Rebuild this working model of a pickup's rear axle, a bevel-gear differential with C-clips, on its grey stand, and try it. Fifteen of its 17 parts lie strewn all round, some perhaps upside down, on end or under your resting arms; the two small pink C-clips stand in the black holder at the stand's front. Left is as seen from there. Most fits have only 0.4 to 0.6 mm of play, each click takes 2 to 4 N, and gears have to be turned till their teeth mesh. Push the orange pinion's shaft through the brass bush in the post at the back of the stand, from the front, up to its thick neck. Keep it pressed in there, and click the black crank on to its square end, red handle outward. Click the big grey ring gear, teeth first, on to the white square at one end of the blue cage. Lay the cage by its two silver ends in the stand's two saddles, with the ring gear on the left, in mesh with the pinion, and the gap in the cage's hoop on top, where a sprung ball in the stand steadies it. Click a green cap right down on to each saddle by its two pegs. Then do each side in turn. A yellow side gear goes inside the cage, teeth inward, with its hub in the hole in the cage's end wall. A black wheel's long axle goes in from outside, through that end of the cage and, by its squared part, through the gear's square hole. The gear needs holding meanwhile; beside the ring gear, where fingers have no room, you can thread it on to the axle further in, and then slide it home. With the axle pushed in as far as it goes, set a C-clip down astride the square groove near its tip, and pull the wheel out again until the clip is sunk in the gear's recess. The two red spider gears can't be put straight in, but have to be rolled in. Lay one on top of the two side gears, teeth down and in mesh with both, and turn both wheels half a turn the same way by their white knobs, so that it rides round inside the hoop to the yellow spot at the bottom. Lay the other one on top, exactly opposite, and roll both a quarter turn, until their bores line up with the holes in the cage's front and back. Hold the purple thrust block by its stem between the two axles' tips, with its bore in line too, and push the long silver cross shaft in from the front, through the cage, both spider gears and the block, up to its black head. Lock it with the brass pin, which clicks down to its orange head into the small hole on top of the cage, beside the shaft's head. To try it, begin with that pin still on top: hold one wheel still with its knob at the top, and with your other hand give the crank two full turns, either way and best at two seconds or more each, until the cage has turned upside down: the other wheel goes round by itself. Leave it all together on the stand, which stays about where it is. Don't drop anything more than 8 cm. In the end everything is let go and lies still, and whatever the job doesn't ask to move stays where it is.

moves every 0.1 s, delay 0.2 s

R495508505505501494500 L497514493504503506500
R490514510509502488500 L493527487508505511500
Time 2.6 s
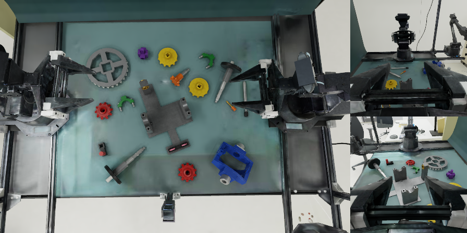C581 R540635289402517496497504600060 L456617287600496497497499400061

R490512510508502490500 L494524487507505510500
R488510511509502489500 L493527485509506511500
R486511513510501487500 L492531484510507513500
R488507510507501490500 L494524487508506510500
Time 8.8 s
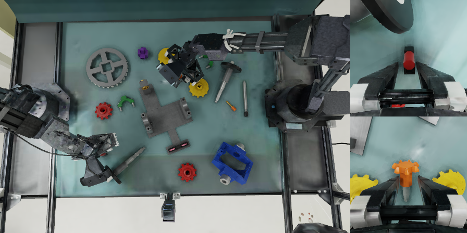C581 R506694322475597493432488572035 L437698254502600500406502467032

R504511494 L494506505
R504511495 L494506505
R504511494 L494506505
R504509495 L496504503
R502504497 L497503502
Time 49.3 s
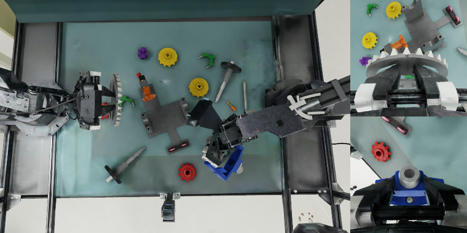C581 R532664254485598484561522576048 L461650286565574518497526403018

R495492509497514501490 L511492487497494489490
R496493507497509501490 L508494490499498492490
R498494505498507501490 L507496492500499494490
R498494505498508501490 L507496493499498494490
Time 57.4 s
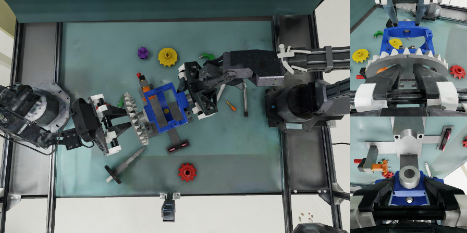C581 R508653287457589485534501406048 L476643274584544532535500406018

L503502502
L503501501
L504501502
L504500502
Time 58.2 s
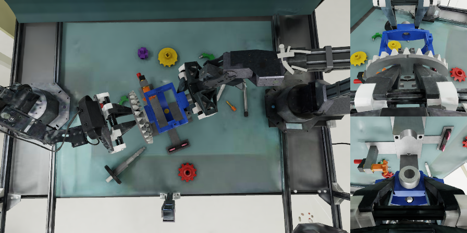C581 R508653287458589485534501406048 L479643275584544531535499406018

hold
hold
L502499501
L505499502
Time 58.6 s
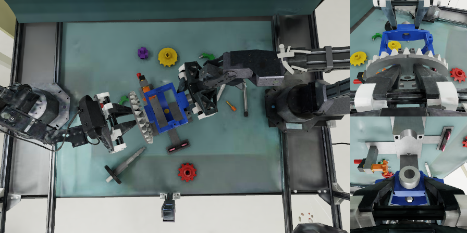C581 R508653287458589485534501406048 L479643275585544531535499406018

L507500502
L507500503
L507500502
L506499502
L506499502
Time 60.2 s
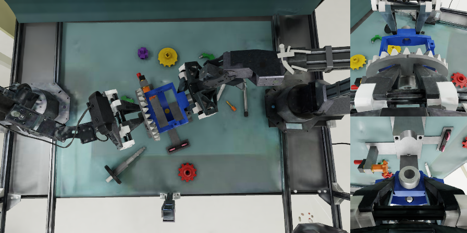C581 R508653287458589485534501406048 L484643277584544531535498407018

L497499498
L497499498
L497499498
L497499498
L497500498
L498500498
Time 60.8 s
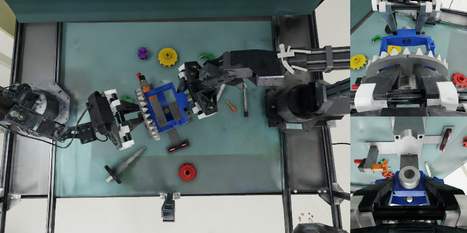C581 R508653287457589485534501406048 L483643277584544531536498407018

L498501499
L498501499
L499501498
L499501498
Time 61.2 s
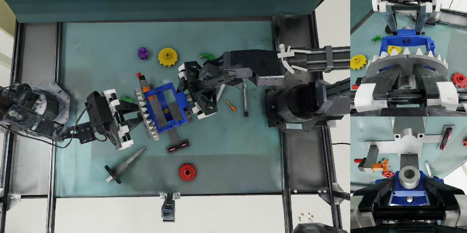C581 R507653287457589485534501406048 L483643277584543531535498407018

hold
hold
hold
hold
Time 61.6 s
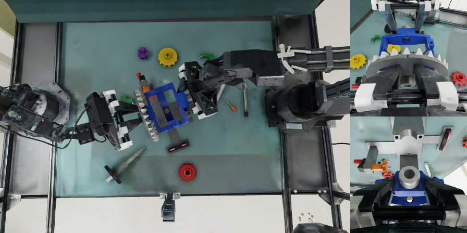C581 R508653287458589485534501406048 L483643276585544531535499406018

L500500500
L499501499500500499490
L501501500
L504501501
L506500502
L507501503
L507500503
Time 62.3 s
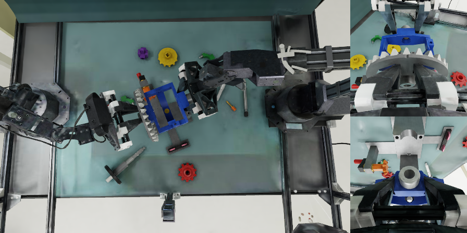C581 R508653287458589485535501406048 L483643276585543530534499406018

L506500503
L504500502
L502499501
L500499500
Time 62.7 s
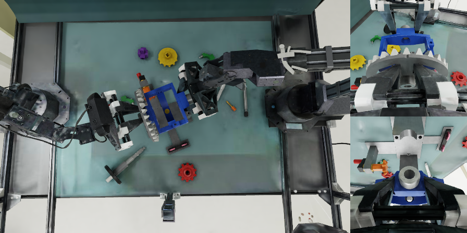C581 R508653287458589485535501406048 L483643276585543530534499406018

L498499500
hold
hold
hold
hold
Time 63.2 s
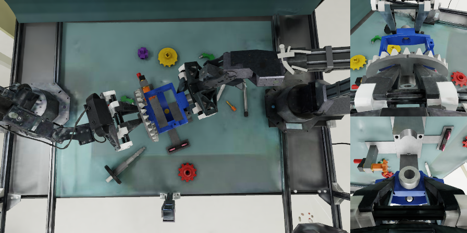C581 R508653287457589485535501406048 L483643276585543531535499406018

hold
hold
L501500500501499500490
L502501501503499500490
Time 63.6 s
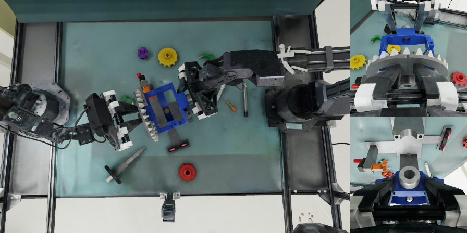C581 R508653287457589485535501406048 L483643276585543531535499406018

L503500500503500500490
L503500499503500500490
L503500500
L503500499501500500490
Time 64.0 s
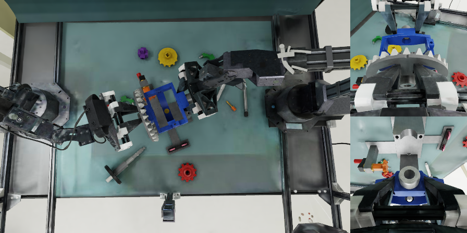C581 R508653287457589485535501406048 L482643276585542532535501406018

L503500499499500499490
L503501499498500499490
L503501501497500499490
L502501502496500498490
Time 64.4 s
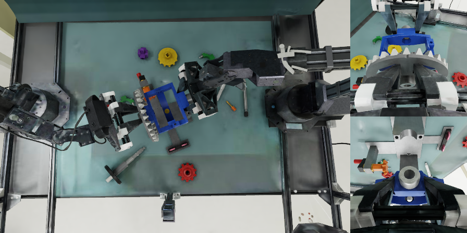C581 R508653287458589485535501406048 L483643276585542532536500407018

L501501502497500498490
L500502502
L499500503
L499500503
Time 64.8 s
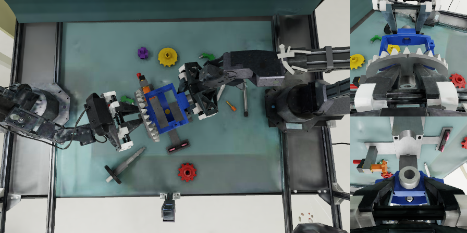C581 R508653286458589485535500406048 L483644276586542531536496407018

L499499502501500501490
L500498502502500501490
L502498502
L504497503
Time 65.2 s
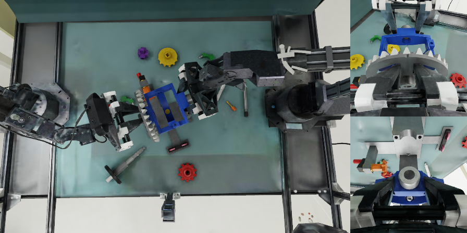C581 R508653287457589485535501406048 L483644276585542531535498406018

L506497503
L507497502
L506497502
L505496502
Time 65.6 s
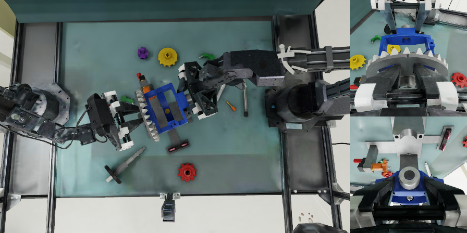C581 R508653287457589485535501406048 L483644276585542531535498406018

L502496501
L499497500
L498496500
L495497499
L496497499
L497498499
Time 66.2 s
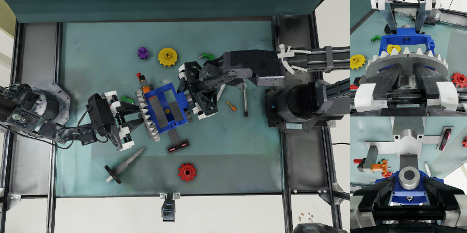C581 R508653287457589485535501406048 L483644277585542532536498407018

L497498498
L497498498
L498498499
L498498498
L498499499
L498499499
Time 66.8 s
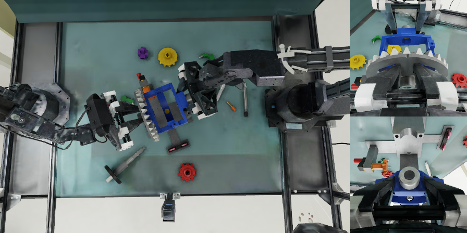C581 R507653287457589485534501406048 L483644276585542532536498407018

hold
hold
hold
hold
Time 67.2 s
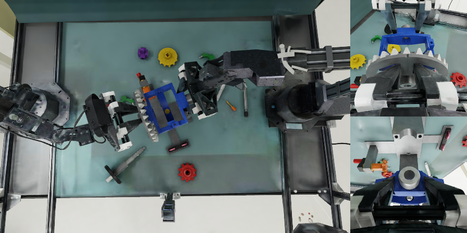C581 R508653287457589485534500406048 L482644276585542531535498406018

L501500501502500498490
L502500501504500496490
L503500500504500497490
L503501499504500499490
L503502499
L503502499501500500490
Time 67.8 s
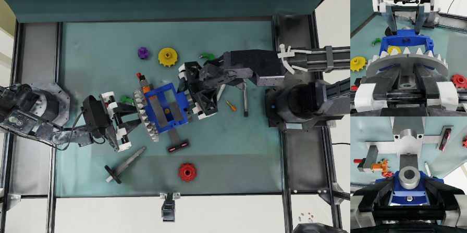C581 R508653287457589485535501406048 L482643276587538533535499406018

L503503500499500500490
L503503500498500499490
L503503501497501499490
L502504501497501499490
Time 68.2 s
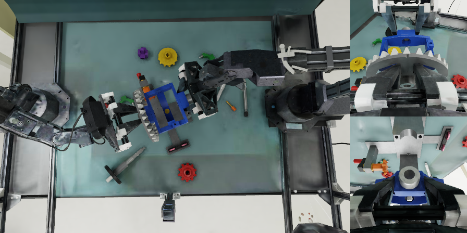C581 R508653286458589485535501406048 L482643276587538532535498407018

L502503503
L501502503498500499490
L501502503
L501501503
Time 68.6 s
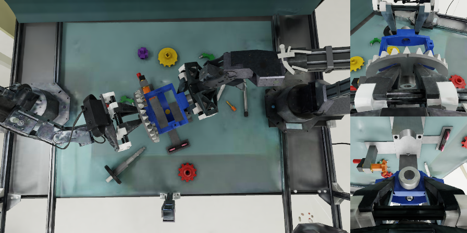C581 R508653286458589485535501406048 L483644276587538530535495406018

L501501503502499501490
L501500502503499501490
L504500502
L507500501
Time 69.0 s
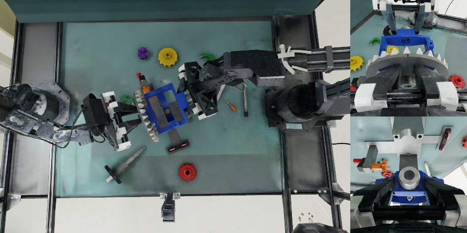C581 R508653287457589485535501406048 L482644276587538531535496406018

L508500501
L510499501
L508499501
L507499501
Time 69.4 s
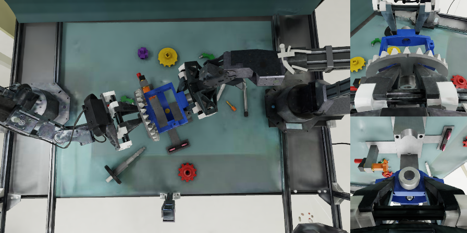C581 R508653287457589485534501406048 L483644277587538532535497406018

L504498499
L501498498
L498498497
L496498496
L497499497
